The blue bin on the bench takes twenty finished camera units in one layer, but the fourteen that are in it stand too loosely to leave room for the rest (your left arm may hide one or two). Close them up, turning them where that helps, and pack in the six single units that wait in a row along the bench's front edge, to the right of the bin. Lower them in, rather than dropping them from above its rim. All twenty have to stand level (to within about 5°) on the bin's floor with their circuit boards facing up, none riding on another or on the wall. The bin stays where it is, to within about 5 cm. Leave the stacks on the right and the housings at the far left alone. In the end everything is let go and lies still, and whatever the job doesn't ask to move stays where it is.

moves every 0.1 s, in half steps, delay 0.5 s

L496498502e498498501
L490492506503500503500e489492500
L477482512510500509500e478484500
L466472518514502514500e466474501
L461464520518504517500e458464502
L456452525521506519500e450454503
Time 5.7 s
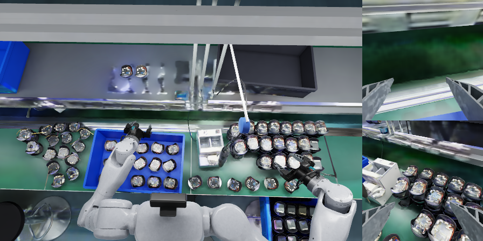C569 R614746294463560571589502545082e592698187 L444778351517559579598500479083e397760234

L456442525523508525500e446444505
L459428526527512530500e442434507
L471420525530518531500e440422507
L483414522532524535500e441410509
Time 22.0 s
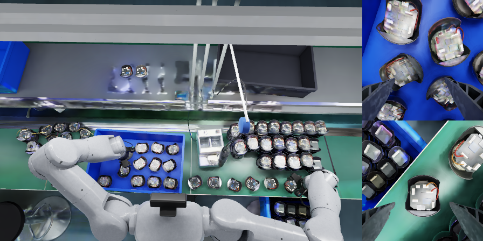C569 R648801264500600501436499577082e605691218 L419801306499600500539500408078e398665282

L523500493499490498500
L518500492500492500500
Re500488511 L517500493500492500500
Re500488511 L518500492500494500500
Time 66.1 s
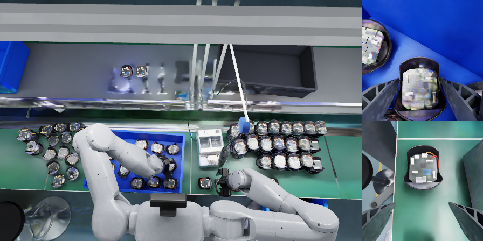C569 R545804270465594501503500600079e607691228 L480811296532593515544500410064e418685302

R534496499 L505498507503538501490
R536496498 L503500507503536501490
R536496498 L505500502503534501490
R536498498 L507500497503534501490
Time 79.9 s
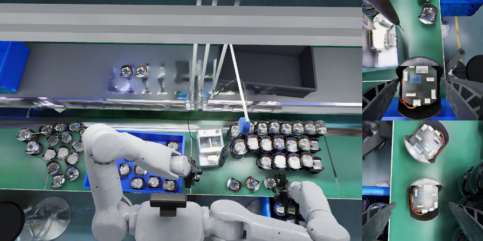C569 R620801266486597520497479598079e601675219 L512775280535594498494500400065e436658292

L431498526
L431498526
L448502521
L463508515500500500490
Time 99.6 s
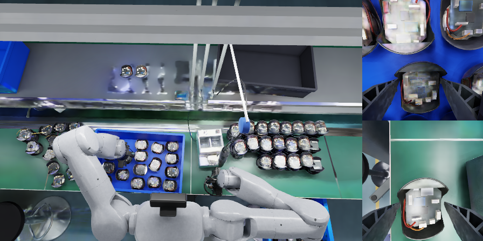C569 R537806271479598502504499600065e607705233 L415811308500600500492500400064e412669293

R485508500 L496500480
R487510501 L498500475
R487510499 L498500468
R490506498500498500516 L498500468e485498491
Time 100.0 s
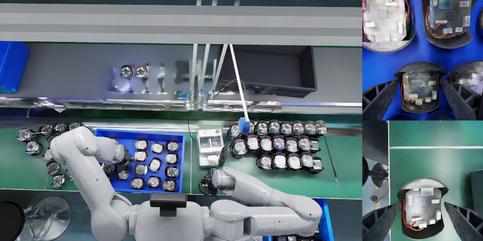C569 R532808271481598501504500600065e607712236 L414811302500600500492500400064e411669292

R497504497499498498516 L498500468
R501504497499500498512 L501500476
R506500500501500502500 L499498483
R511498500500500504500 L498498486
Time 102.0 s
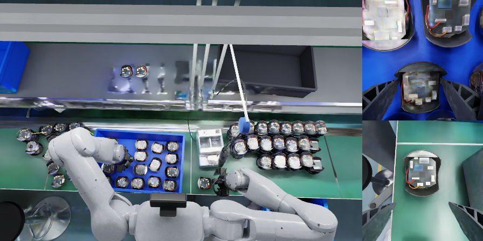C569 R542804271465594502503499600079e607694228 L414811303500600500492500400064e409669292

R535498496 L501502530
R535496496 L501502530
R533496497 L503502529
R534496499e496490484 L504502531
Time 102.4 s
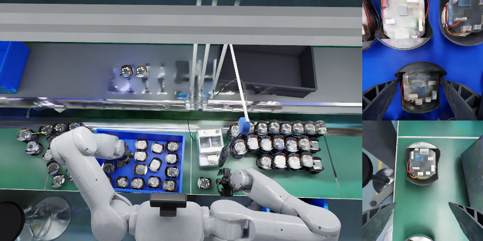C569 R546803270465594502503499600079e606690226 L414811309500600500492500400064e410670293

R533498497e496492484 L503502529
R535498501499508498500 L502502516500500500514
R537498500498512496500 L502502506500500500507
R536500498498514496500
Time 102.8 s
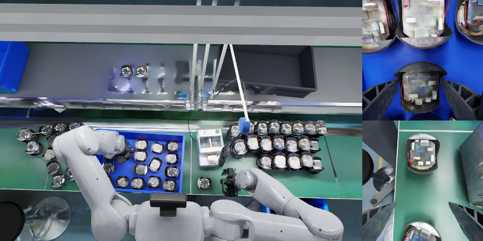C569 R552802270465594502503499600079e605686225 L414811314500600500492500400064e411671294

R535500496499514498500
R535500496499514498500
R533500497498514496500
R533500497498514496500
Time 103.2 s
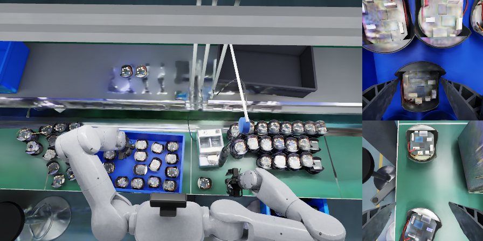C569 R558801270466594502506500600079e605684222 L415811319500600500492500400069e412672295

R535500496499516498500
R535502496499516498500
R535502496498516496500
R533502497498514496500
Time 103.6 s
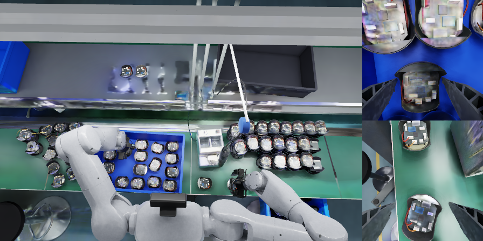C569 R564801269467594505516500599079e603680220 L415811319500600500492500400070e412672295

R533500497499514498500
R533500497499516498500
R537502496498516496500
R537502496498516496500
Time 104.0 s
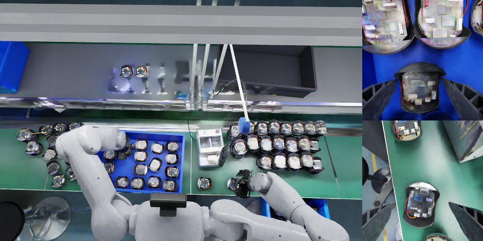C569 R569801269468595508526501597079e602678219 L415811319500600500492500400070e412672295

R533502497499514498500
R531500496499514498500
R529500497499514498500
R529500497498512496500
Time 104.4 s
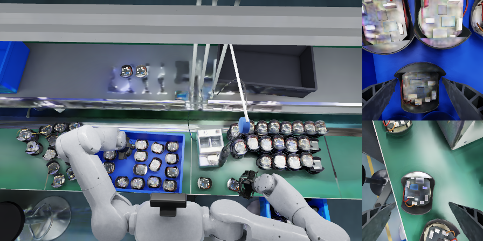C569 R575801269470595511536501593079e601676218 L415811319500600500492500400070e412672295

R526502496499510498500
R524502496499510498500
R523502497499510498500
R518500497499508498500
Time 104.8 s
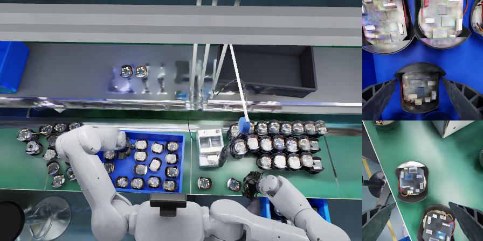C569 R581801268473595513545501589079e601675217 L415811319500600500492500400070e412672295

R516500496499506498500
R516500498499506498500
R516502498499506498500
R514502498499506498500
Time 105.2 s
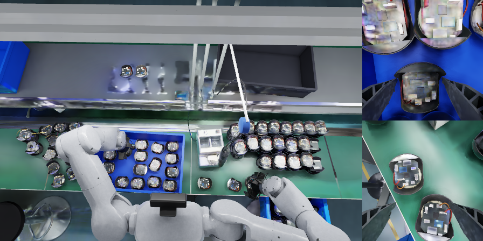C569 R585801268474596515552501586079e600674216 L415811319500600500492500400070e412672295

R514502497499506498500
R514500497
R514500497499506498500
R512500497500506500500
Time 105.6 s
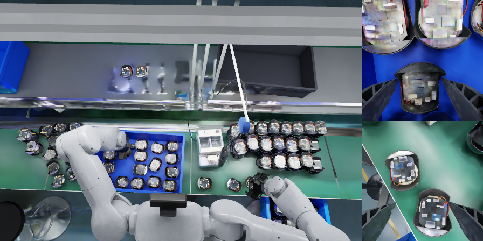C569 R587801268476596516555500583079e600674216 L415811319500600500492500400070e412672295

R514502497499506498500
R514502497
R514502497499506498500
R514500497498506501500
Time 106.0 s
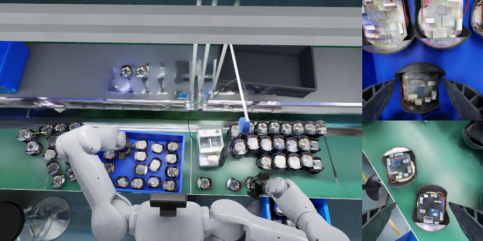C569 R589801268477596517558500581079e600674215 L415811319500600500492500400070e412672295

R514500497498506501500
R511500500
R506502500
hold
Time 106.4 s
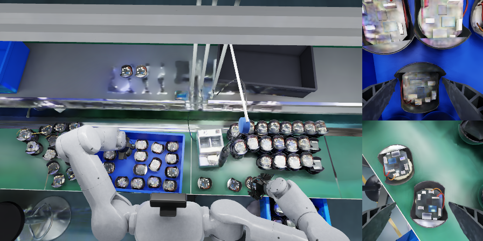C569 R591801268478596517561500579079e600674215 L415811319500600500492500400070e412672295

hold
hold
hold
L500476500
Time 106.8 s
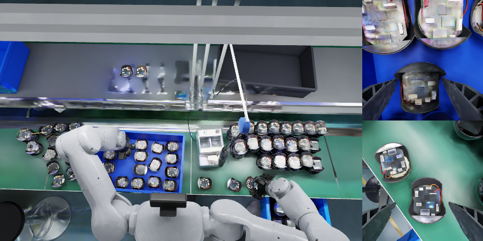C569 R593801268478596518563500577079e600674215 L415811319500600500492500400070e412672295

L500452500
L508442499
L519448494
L553444482501500497510
L583438475502498495510
L598434470501500493507
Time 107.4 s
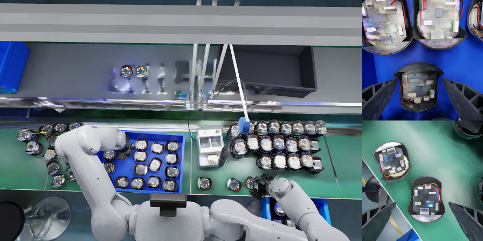C569 R594801268478596517564500577079e600674215 L415808319500600499492499400070e413670294

L598434470501502493500
L597434469500500494500
L597434469500500494500
L583444475
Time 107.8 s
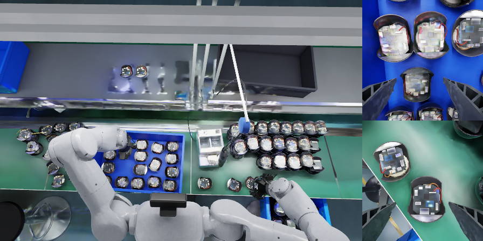C569 R594801268478596517564500577079e600674215 L422798316501600500493500400076e414661289

L567456479503502497500
L548470485
L551476483501500497500
L560480477500500496500
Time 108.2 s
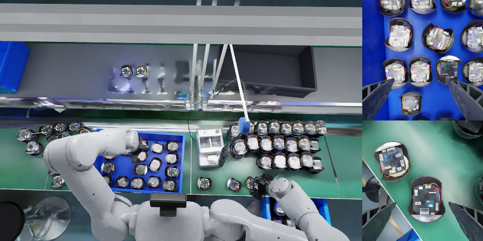C569 R594801268478596517564500577079e600674215 L442785309506600499495499400080e418651282

L561480475500502496500
L562488472500500496500
L565494473502500495500
L563498470500502494500
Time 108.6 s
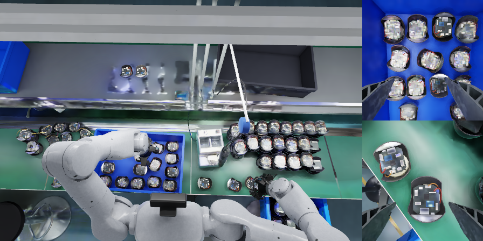C569 R594801268478596517564500577079e600674215 L455777305509600500495500400080e422646277

L562500468500502494500
L564502467500500496500
L562502466498500496500
L562502468498500496500
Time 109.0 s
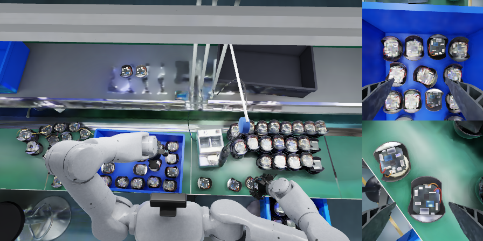C569 R594801268478596517564500577079e600674215 L468774301513599500496501400080e425645277

L565502469500500496500
L563500470500502496500
L563502470500502494500
L566504471500500494500
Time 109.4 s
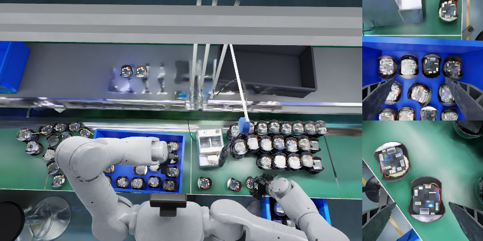C569 R594801268478596517564500577079e600674215 L482774295517598500497501400080e430646279

L563504470500500494500
L561512470500500494500
L559522469500500494500
L552538470500500494500
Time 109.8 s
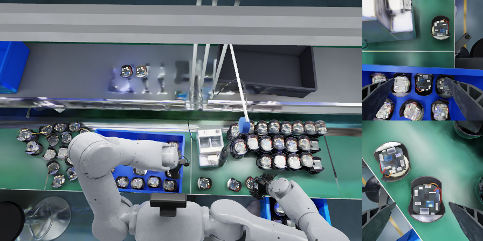C569 R594801268478596517564500577079e600674215 L495774289521598500498501400080e437647281

L547550472
L541552472498500496500
L542554472500500494500
L539556473498498494500
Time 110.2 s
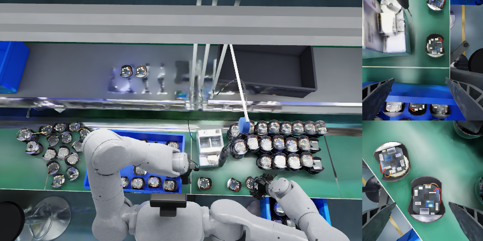C569 R594801268478596517564500577079e600674215 L507776283526597500499501400080e445650284

L532552474498500496500
L520534485e511548528
L516528487499500498500e499548529
L521526487
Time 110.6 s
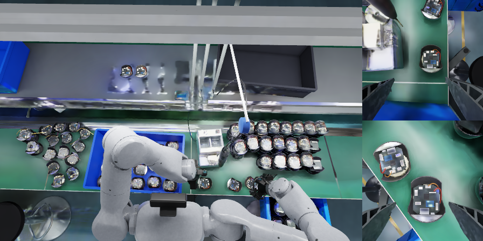C569 R594801268478596517564500577079e600674215 L517785278530595501500501400080e455658289

L518526486
L514522492499500498500e499540520
L510518494e489542522
L508514492
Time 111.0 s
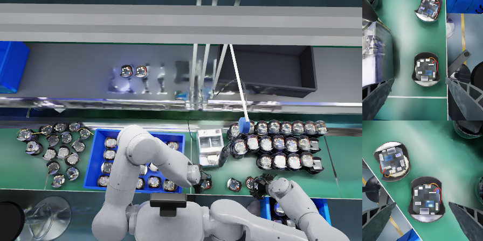C569 R594801267478596517564500577079e600674215 L523793274533594501500501400080e462667293

L508510494499498498500
L507510497
L505512496e499524509
L506514498e498524510
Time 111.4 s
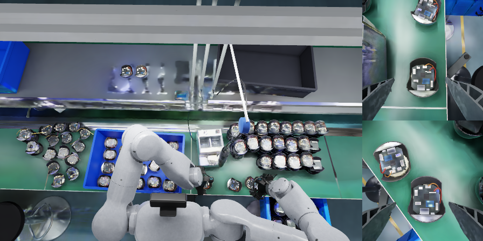C569 R594801267478596517564500577079e600674215 L527798272534594500500500400080e463675296

L503508497
hold
hold
hold
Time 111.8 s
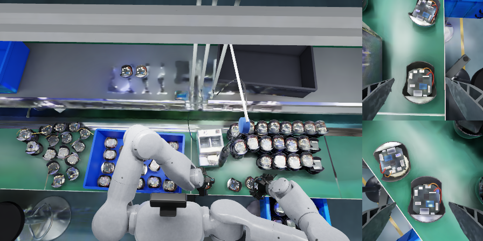C569 R594801267478596517564500577079e600674215 L529800271535594500501500400080e463679298

L498530501502504499500
L496560502502510499500
L494556500498508501500
L496534500
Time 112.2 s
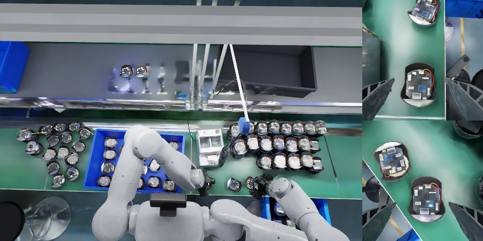C569 R594801267478596517564500577079e600674215 L530801271535594500501500400080e463682299

L498524501
L498514501501500502470
L497506503501498502470
L499502503500498500481
L499500503500500500487
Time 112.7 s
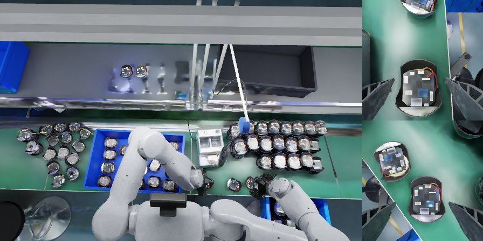C569 R594801267478596517564500577079e600674215 L529809271536593499496500400080e466687300

L498500501500500500487
L500500500500500500487
L497476503
L493452505
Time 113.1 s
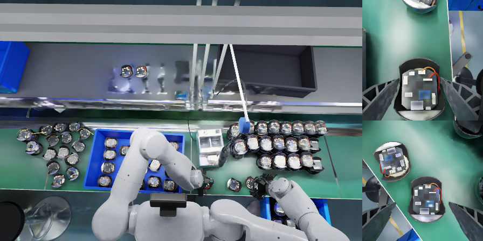C569 R594801267478596517564500577079e600674215 L529812271536593499497500400064e467689300

L487440512
L480442515
L466422523502502499490
L453402528
L450390536
L450390536502502499490
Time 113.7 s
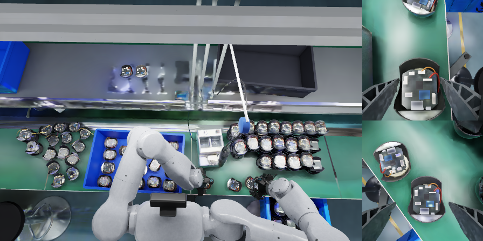C569 R594801267478596517564500577079e600674215 L528806271535593499497500400064e464684299

L458412530
L468436526
L469462519
L469476519
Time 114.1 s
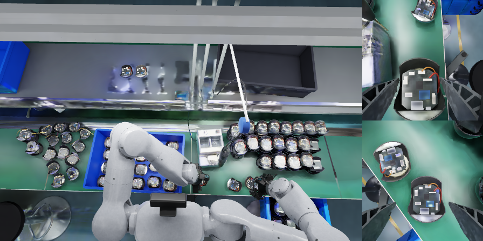C569 R594801267478596517564500577079e600674215 L520790275535594498496499400064e452671298

L451488522500502500490
L438494528
L429498532
L429498532
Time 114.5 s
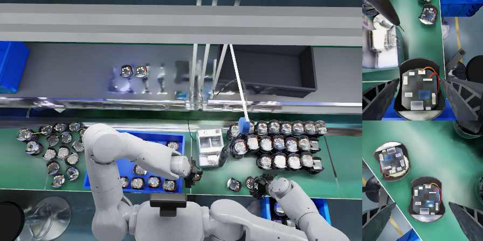C569 R594801267478596517564500577079e600674215 L512775280536593498495500400064e436658292

L432498530
L433500527
L431502526
L433504526500500500490
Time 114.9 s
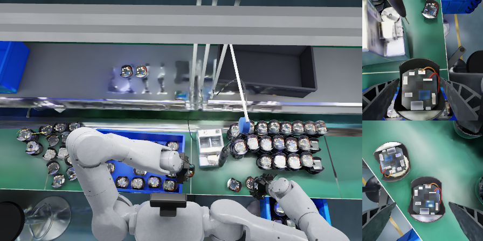C569 R594801267478596517564500577079e600674215 L502773284536593497492500400064e425656289

L432512519
L432518513
L432520509
L431522507
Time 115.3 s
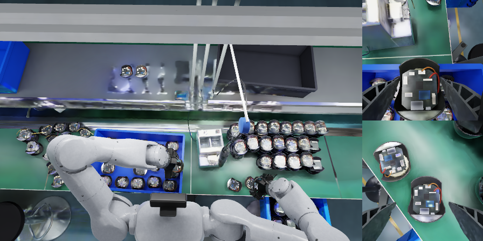C569 R594801267478596517564500577079e600674215 L489773290536593497492500400064e414655284

L431524507
L433524506
L432524509
L430524509
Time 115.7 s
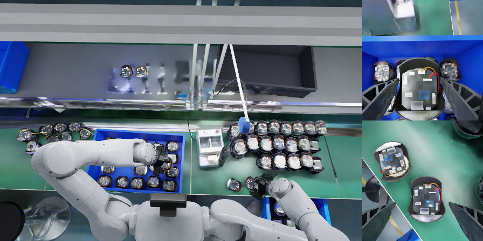C569 R594801267478596517564500577079e600674215 L475776293536593497491500400064e404656279

L432524509
L432524509
L432524509
L430524509
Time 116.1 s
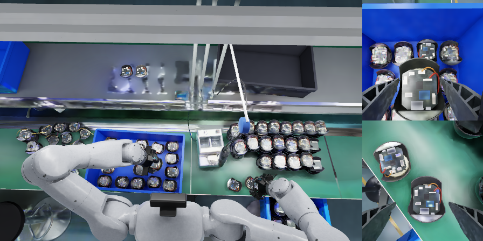C569 R594801267478596517564500577079e600674215 L462781294536593497491500400064e398658275

L428524510
L430524509
L430526509
L431526507
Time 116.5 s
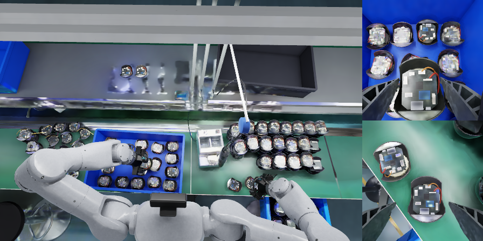C569 R594801267478596517564500577079e600674215 L448786296536593497491500400064e393659271

L435524505
L458516502
L467514503e484514493
L468514502e484514493
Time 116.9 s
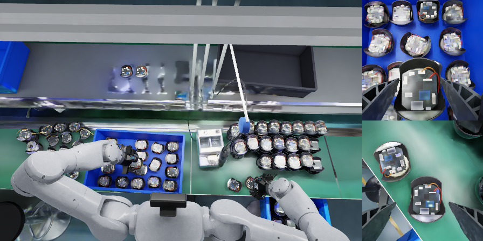C569 R594801267478596517564500577079e600674215 L435791297536593497492500400064e390661270

L467512503
L472510501
L478508500
L483508501
